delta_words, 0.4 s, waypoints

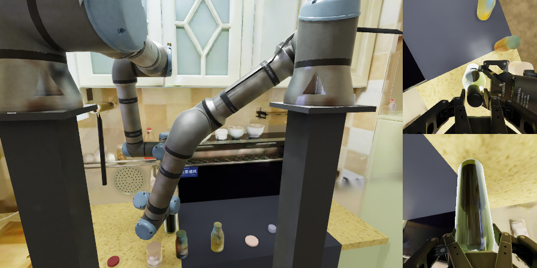R -182 651 987, 25 58 77, -95 1 30, 68. L -182 555 986, 0 100 0, -26 0 -97, 41. Camera 815, 0 23 97, 100 0 0

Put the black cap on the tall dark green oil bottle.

R right 0 tipaway 0 close 39 L right 1 up 1 tipaway 0 open 3
